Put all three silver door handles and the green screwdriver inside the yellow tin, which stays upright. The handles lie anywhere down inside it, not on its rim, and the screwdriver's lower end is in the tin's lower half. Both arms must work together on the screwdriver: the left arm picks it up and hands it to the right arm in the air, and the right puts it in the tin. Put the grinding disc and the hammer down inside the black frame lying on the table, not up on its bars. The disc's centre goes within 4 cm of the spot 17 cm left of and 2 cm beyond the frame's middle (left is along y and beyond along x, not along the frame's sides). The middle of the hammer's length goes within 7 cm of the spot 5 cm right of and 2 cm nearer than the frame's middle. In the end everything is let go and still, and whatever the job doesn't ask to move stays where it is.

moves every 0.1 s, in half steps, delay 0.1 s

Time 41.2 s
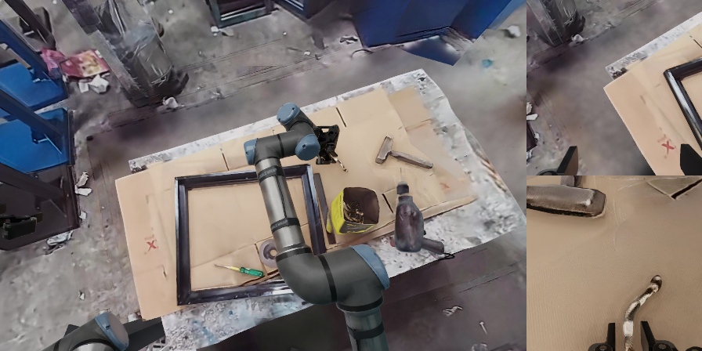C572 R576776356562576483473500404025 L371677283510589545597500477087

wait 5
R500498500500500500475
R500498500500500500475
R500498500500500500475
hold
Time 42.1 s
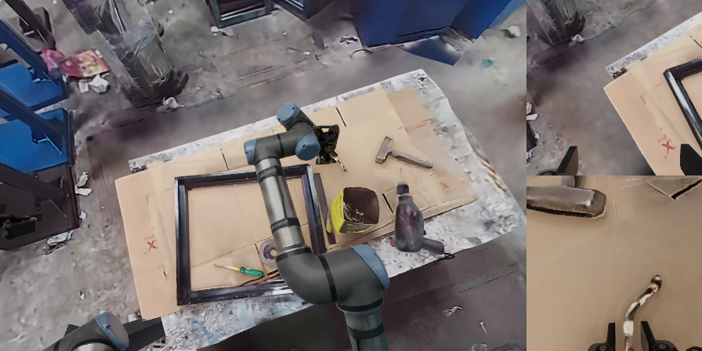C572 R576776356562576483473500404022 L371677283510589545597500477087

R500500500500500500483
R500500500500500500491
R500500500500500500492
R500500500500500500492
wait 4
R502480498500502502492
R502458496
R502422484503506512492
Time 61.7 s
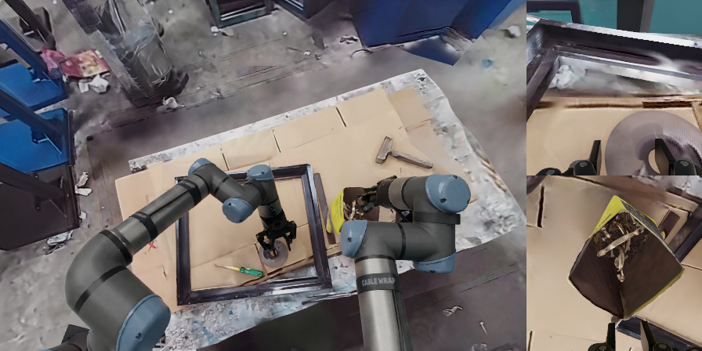C572 R580720306479595525422500437026 L524775269525571434406499465050

L500500500500500500460
hold
L500500500500500500460
L500500500500500500460
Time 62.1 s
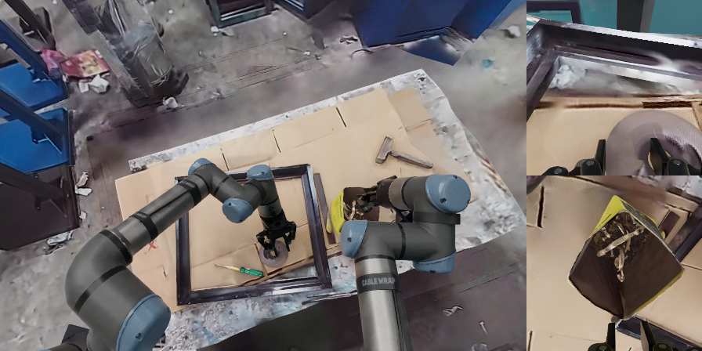C572 R580720306479595525422500437026 L524775268525571434406499465042

L500500500500500500460
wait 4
L500486500
L500470500
L500456500
L500446502
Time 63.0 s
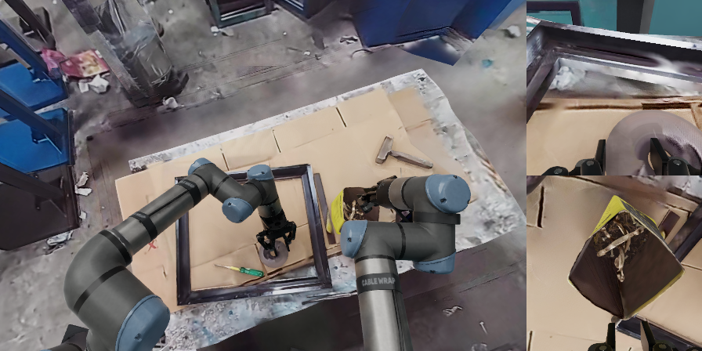C572 R580720306479595525422500437026 L524774268525570434406499465042

L500454502
L500468502
L500480502
L500490502
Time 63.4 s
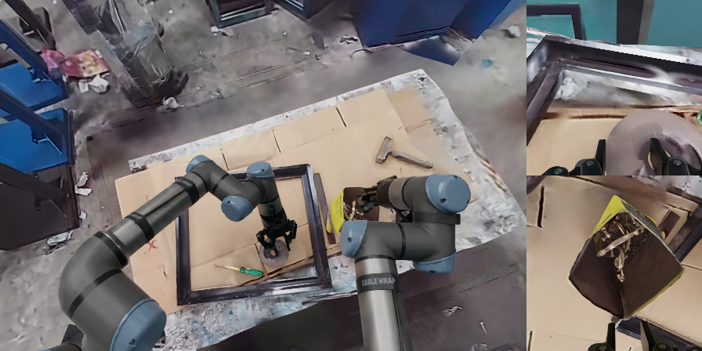C572 R580720306479595525422500437026 L524769268525570433406499465042

L500494502
hold
hold
hold
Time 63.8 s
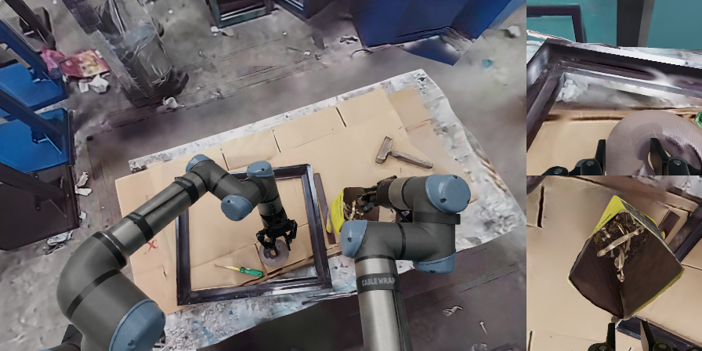C572 R580720306479595525422500437026 L524768268525570434406499465042

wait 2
L469506532
L391512607502498500490
L282516689502498502490
L296516674
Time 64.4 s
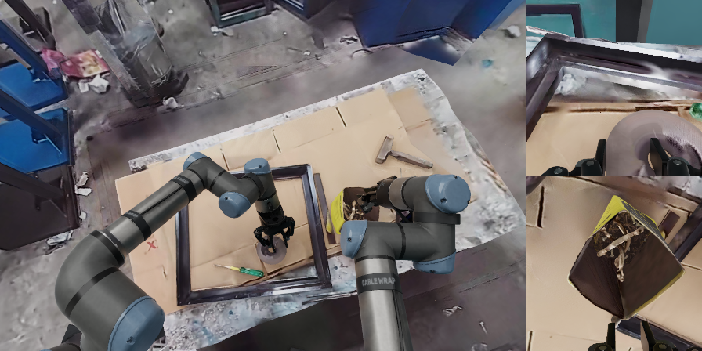C572 R580720306479595525422500437026 L520768273525571434407500464042

L335510631
L281508647
L329506608
L271504628498502500490
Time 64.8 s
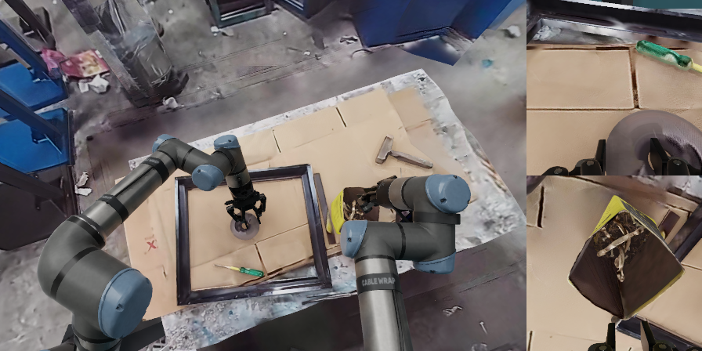C572 R580720306479595525422500437026 L496770293525572435407499464042

L321502592
L330500579
L383500551
L425498532
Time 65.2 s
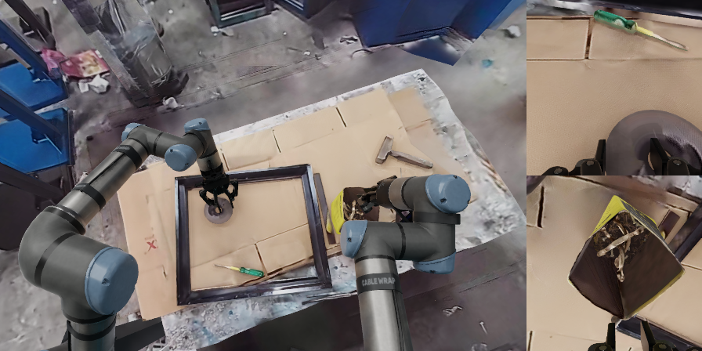C572 R580720306479595525422500437026 L473770306524571434407499464042

L458500517
L479500506
L490500503
hold
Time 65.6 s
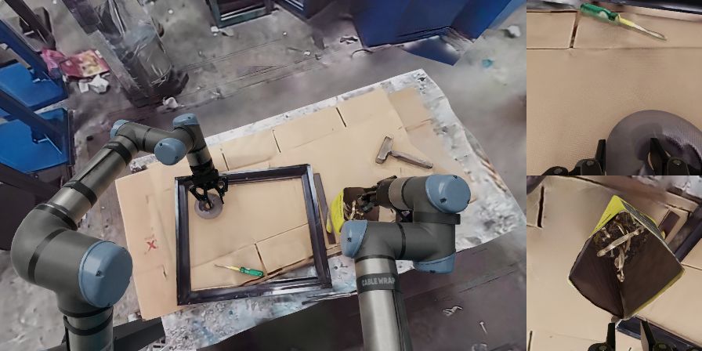C572 R580720306479595525422500437026 L466770309524571434406499465042

hold
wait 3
L502512498
L502530498
L502542500
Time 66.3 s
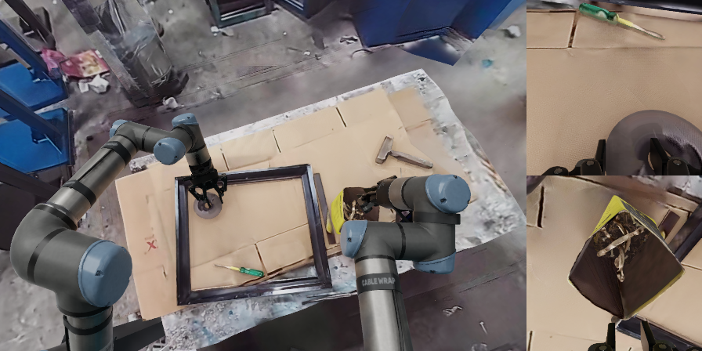C572 R580720306479595525422500437026 L465770309524571434406499465042

L502538500
L502530500
L502518498
L502510498
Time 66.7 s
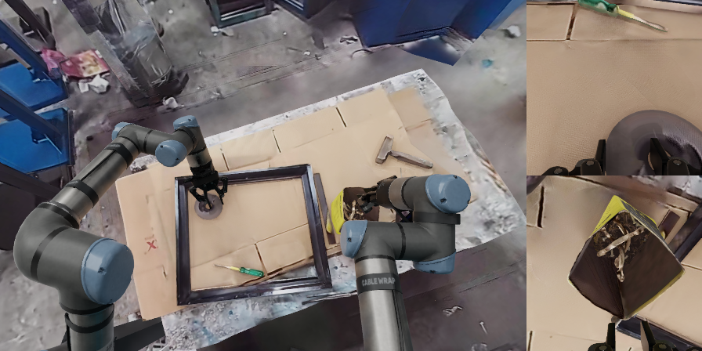C572 R580720306479595525422500437026 L465774309524571434406499465042

L502508498
L502504498
L500502500
hold
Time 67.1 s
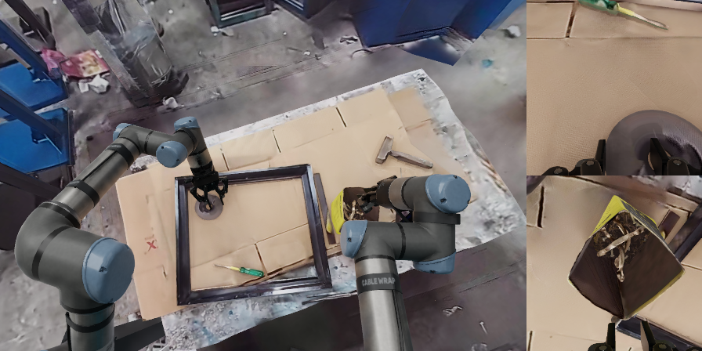C572 R580720306479595525422500437026 L466775309524571434406499465042

hold
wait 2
L500498500500500498514
L500498502500500498508
L500498502500500498508
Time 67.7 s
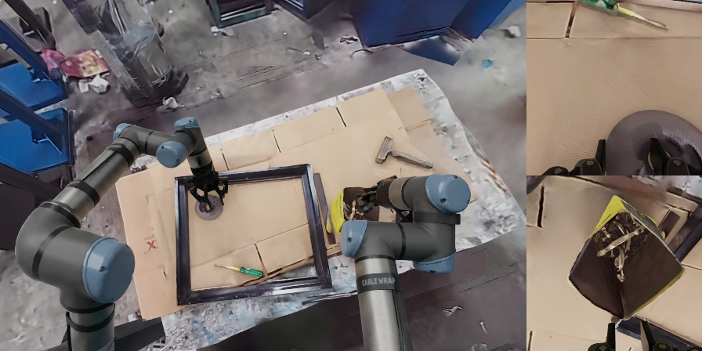C572 R580720306479595525422500437026 L466775309524571434406499465042

L500496502500500500508
L502472498500498500508
L503448494
L515410470506486503500
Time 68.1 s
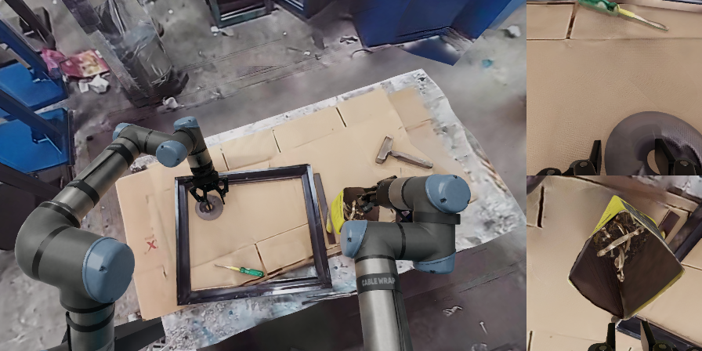C572 R580720306479595525422500437026 L466774309525570433407499464050

L527378449511474505500
L540364421515460508500
L549356400519450510500
L541390417515458508500
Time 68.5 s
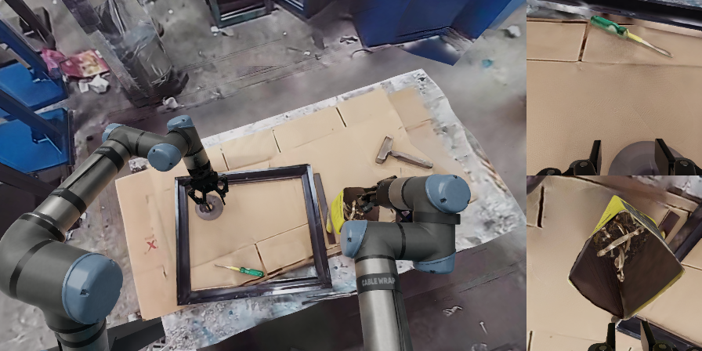C572 R580720306479595525422500437026 L468762304529573439410499456050

L542390409517456510500
L546390404517454512500
L544394407515456512500
L541400413513456513500
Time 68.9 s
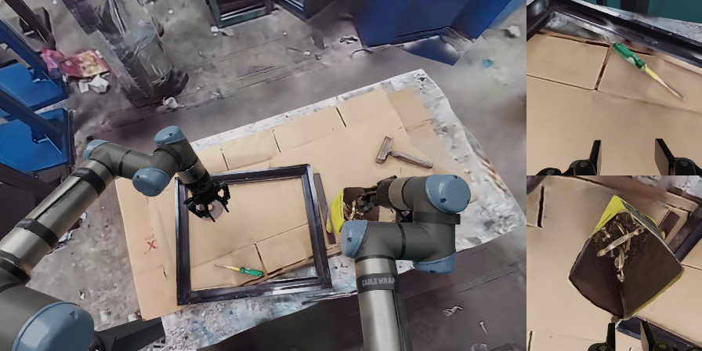C572 R580720306479595525422500437026 L474747293537579451420499440050

L529428434509468509500
L519454456507478505500
L511474475504488502500
L506488485
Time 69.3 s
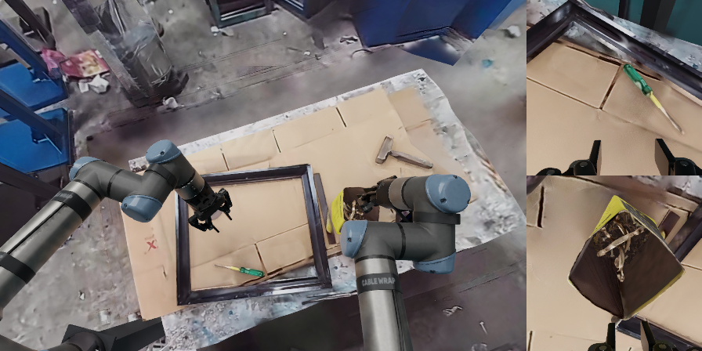C572 R580720306479595525422500437026 L478738285540583460430499429050

L503494492
L502498496
hold
hold
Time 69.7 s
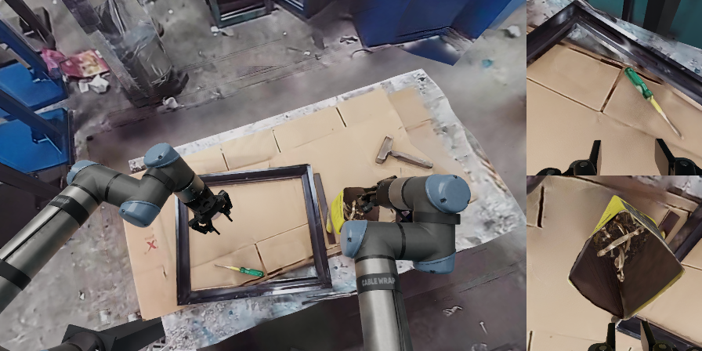C572 R580720306479595525422500437026 L478737284541583462431500427050

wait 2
L502504498500500502500
L507518491501496506500
L516536480501490510500
L527558467504482516500
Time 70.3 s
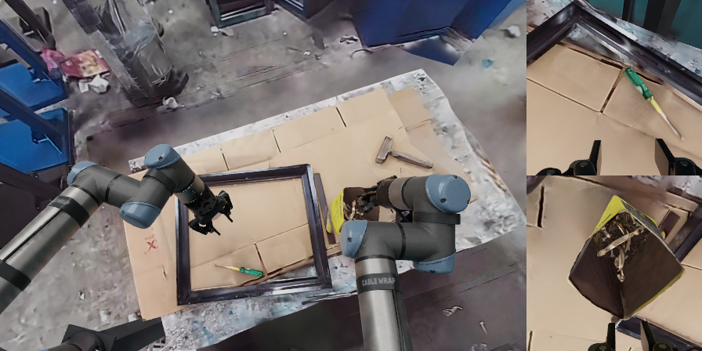C572 R580720306479595525422500437026 L479737283540583462432500427050

L535578452504474522500
L544594439507468525500
L548604426509460525500
L549608416511456525500
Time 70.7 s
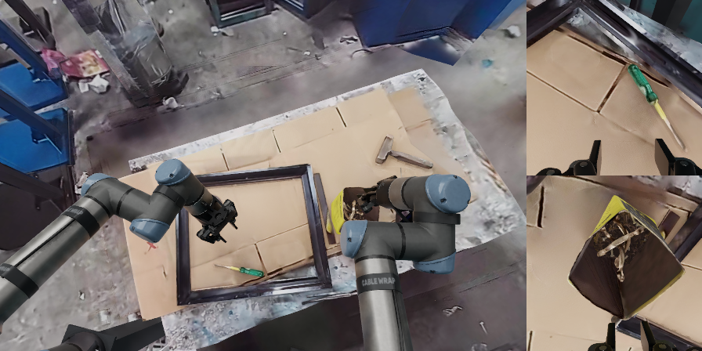C572 R580720306479595525422500437026 L482745278537587467439496421050

L548608408513450523500
L544602405514448519500
L538592403514448515500
L532580406513450511500
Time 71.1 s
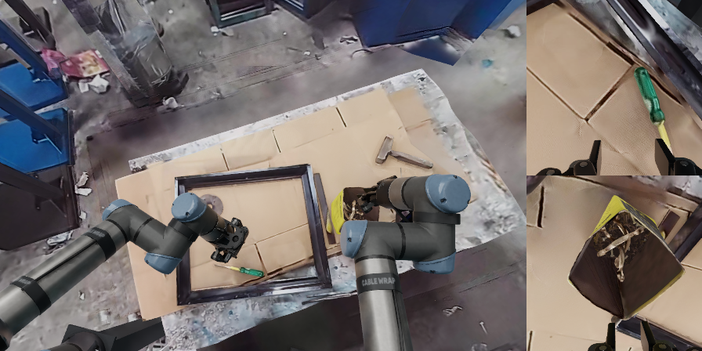C572 R580720306479595525422500437026 L488758268533592479456495410050

L525566415511456507500
L518550428508462503500
L512536446506472501500
L506522465504482500500
